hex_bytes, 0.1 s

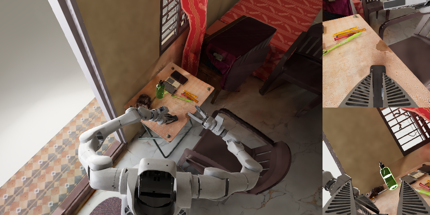R 251 1165 659, -78 -10 62, 51 48 71, 118. L 111 1292 659, 64 71 29, 40 1 -92, 21. Camera 1322, 2 86 50, 100 -3 0

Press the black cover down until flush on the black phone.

80080080080080080000581F80A7B57FA7F97FECD9
